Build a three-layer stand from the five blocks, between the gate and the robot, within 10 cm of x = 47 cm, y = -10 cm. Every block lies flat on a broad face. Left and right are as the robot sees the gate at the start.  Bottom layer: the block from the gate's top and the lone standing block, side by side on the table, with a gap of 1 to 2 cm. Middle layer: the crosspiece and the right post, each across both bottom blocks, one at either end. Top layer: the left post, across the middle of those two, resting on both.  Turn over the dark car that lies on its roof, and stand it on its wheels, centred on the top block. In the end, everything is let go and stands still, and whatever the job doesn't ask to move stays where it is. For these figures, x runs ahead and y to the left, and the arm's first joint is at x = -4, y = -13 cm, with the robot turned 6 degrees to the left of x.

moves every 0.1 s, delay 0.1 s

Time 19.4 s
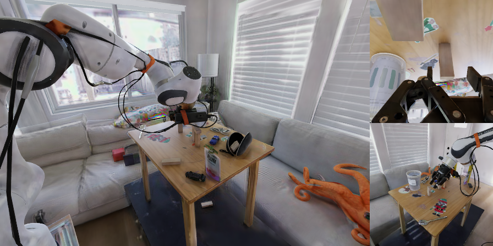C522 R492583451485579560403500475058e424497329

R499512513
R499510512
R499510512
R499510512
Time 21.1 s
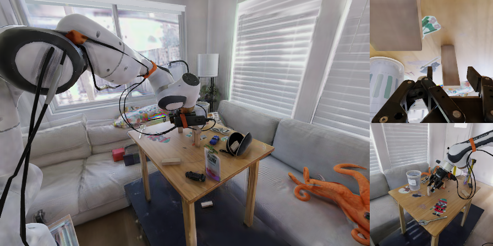C522 R492588455485578560403500476058e427499332

hold
hold
hold
hold
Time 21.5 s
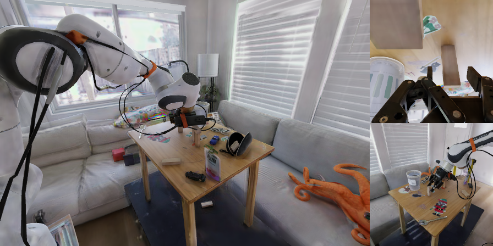C522 R492588455485579560403500476058e427499332

hold
R499500499500499500460
R499500499500499500460
R499500499500499500460
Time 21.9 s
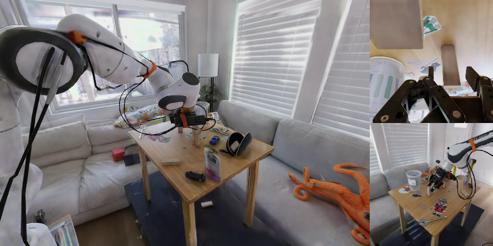C522 R492588455485579560403500476050e427499332

R499500499500500500460
R500499499500500500466
R500499499500500500475
R500499499500500500476
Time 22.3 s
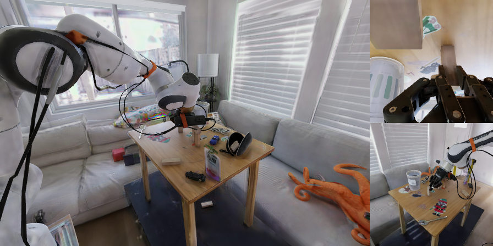C522 R492588455485579560403500476025e427499332

R500499499500500500476
R500497498
R500494497
R501489493499501500490
R501483489498502501490
R501481483495505503490
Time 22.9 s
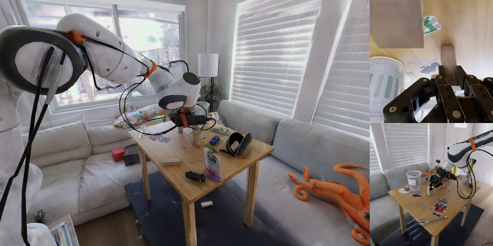C522 R492587455484579560403499476025e427498332

R500480478492508506490
R499484475488512508490
R497489474485515510490
R497492474484516511490
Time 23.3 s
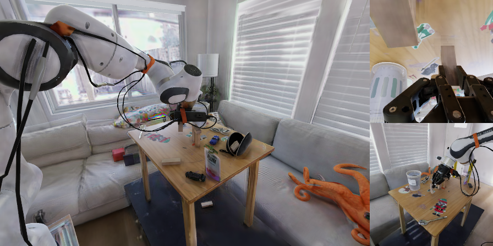C522 R492583449484583553402491483025e425497330

R496494476484517512490
R496495477484517512490
R496495478483517512490
R496495479483517512490
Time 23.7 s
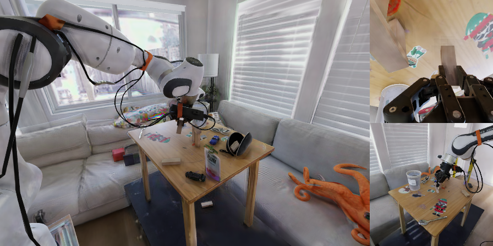C522 R492582441480589541403478502024e423496329

R496495480483517512490
R497495481484517512490
R498496483484517512490
R498498484484517512490
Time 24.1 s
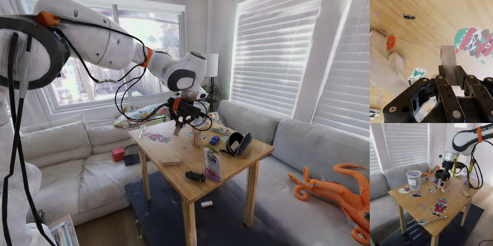C522 R490580432475593528408468524024e424497329

R499499485484517512490
R499500486484517513490
R499500486484517513490
R499502487484517513490
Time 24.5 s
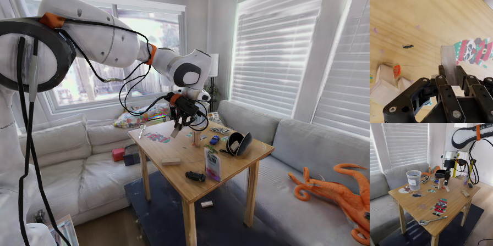C522 R489580424467593516419463545024e427498330

R499504487484516513490
R499506487484516512490
R499508487484516512490
R499508487483516512490
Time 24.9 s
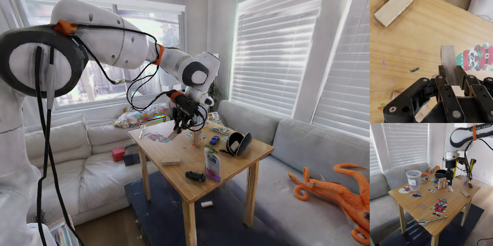C522 R488581417457590507433463564024e431500331

R499508487483516513490
R499508487483516513490
R500508487484516512490
R499509488484516512490
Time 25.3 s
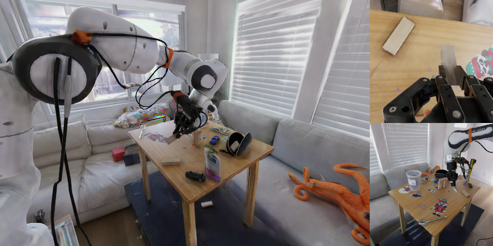C522 R487583410446584499450469581024e437504333

R498508488484516512490
R498507488484517513490
R497506489485517513490
R498504497490513510490
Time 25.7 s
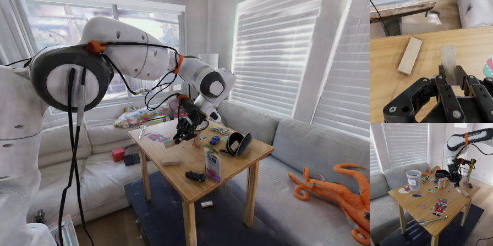C522 R487586402437577493466481592024e442507334

R497503500492512510490
R496501501493512510490
R496501501493511509490
R498500503496509508490
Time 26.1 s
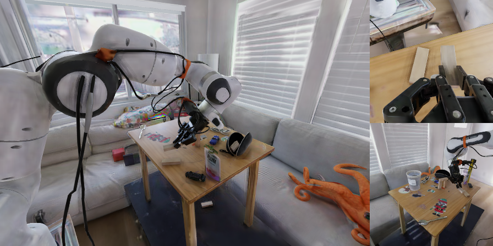C522 R487587397430571491478491597024e445510335

R498500504497508507490
R498500504497509507490
R498500503497509507490
R498499504498508507490
